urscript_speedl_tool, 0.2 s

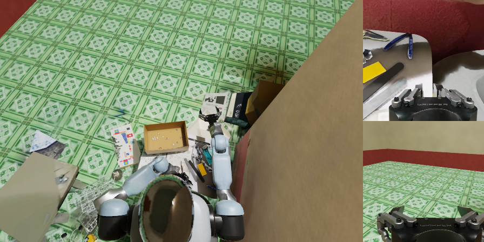R 178 1118 639, -14 26 95, 99 -2 16, 104. L 70 1348 158, 66 66 -36, -35 -14 -92, 24. Camera 1378, 0 90 43, 100 0 0

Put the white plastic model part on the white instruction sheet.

speedl(in_tool([0.000, 0.000, 0.000, 0.00, 0.00, 0.00]), a=5) # right
rq_move(0) # right
speedl(in_tool([0.003, -0.005, 0.024, -0.06, -0.01, 0.06]), a=5) # left
rq_move(208) # left
